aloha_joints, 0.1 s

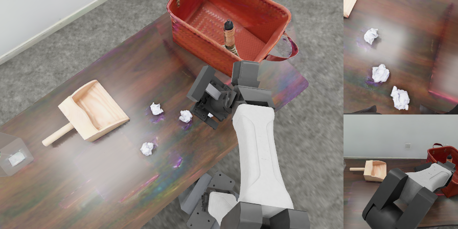R joints -65 83 60 -52 -28 -65, 238 161 91, 1 52 -86, 100 6 4, 74. Camera 13 162 757, 21 13 -97, 55 -84 0
[-1.129, 1.455, 1.046, -0.899, -0.485, -1.136, 0.99]

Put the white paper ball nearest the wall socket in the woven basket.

[-1.159, 1.511, 1.060, -0.951, -0.493, -1.189, 0.99]
